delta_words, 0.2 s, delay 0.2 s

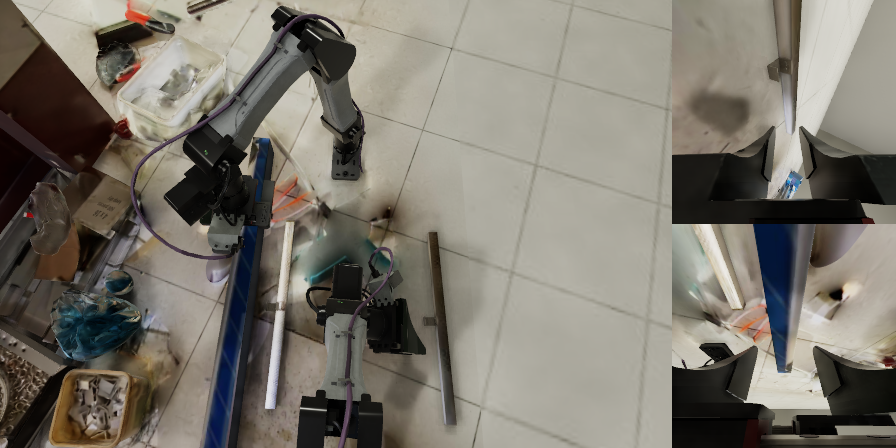R -192 782 366, 0 100 0, -100 0 6, 83. L 156 839 64, 83 55 -3, 55 -83 -5, 35. Camera 886, 0 93 37, 100 0 0

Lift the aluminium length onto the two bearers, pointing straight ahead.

R right 0 open 1 L right 1 up 1 near 1 tipnear 2 open 1
